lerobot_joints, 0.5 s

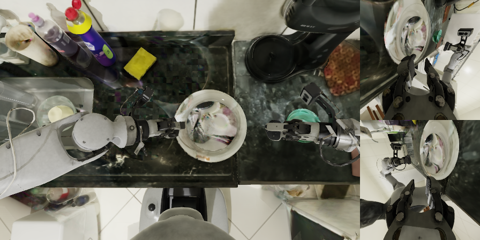R joints -1 0 10 -105 67 12 67, 362 -242 322, 16 90 -41, -8 -40 -91, 29. L joints 131 42 -134 -120 -94 8 -19, 369 18 298, 16 -80 -58, 13 -57 81, 20. Camera 294 0 857, 17 3 -99, 1 -100 -3
{"right_j1.pos": -0.7, "right_j2.pos": -0.2, "right_j3.pos": 9.8, "right_j4.pos": -105.3, "right_j5.pos": 67.0, "right_j6.pos": 11.7, "right_j7.pos": 66.8, "right_grip.pos": 24, "left_j1.pos": 131.1, "left_j2.pos": 41.8, "left_j3.pos": -133.8, "left_j4.pos": -120.1, "left_j5.pos": -94.5, "left_j6.pos": 7.5, "left_j7.pos": -19.4, "left_grip.pos": 17}

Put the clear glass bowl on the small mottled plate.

{"right_j1.pos": -0.7, "right_j2.pos": -0.2, "right_j3.pos": 9.8, "right_j4.pos": -105.3, "right_j5.pos": 67.0, "right_j6.pos": 11.7, "right_j7.pos": 66.8, "right_grip.pos": 24, "left_j1.pos": 120.7, "left_j2.pos": 31.6, "left_j3.pos": -128.8, "left_j4.pos": -126.9, "left_j5.pos": -100.3, "left_j6.pos": 21.7, "left_j7.pos": -11.6, "left_grip.pos": 19}
